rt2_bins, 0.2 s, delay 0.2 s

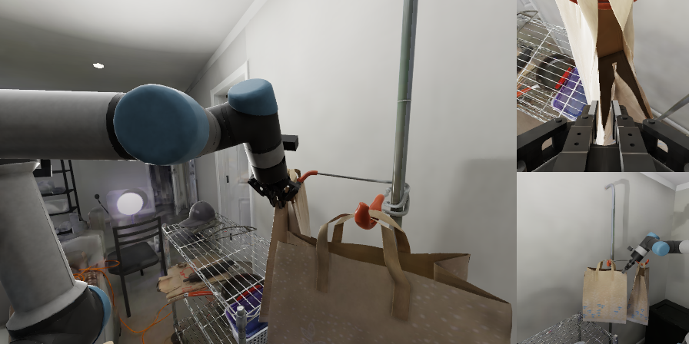R 535 -40 395, 48 34 -81, 46 -88 -10, 12. Camera 198 -420 554, 58 80 -16, 80 -59 -3

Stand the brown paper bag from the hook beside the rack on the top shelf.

0 128 128 129 128 128 128 254
